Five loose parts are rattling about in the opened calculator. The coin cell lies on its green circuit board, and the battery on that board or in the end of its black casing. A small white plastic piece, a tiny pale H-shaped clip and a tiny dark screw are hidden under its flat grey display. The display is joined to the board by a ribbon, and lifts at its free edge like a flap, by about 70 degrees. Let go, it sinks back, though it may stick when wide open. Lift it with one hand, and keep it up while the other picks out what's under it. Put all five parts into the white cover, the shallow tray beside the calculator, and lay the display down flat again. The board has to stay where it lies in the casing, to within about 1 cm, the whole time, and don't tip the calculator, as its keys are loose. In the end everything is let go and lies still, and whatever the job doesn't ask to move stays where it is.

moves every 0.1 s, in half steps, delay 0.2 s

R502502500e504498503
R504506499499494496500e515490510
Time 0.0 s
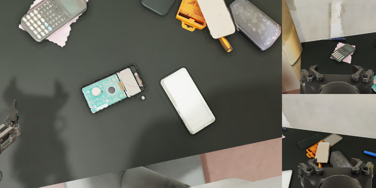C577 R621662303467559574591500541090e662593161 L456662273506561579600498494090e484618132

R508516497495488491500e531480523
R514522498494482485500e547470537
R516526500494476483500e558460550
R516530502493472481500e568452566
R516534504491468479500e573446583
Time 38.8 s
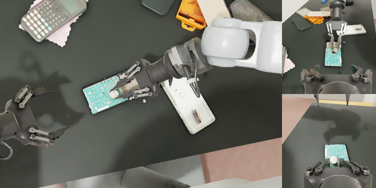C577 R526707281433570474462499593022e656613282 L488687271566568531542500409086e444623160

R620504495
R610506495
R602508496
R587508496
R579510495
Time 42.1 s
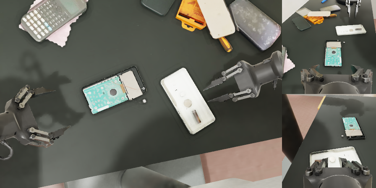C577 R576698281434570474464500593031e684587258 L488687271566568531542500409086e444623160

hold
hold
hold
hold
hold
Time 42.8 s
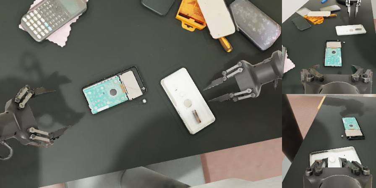C577 R577698281434570474464500593031e685587258 L488687271566568531542500409086e444623160

done
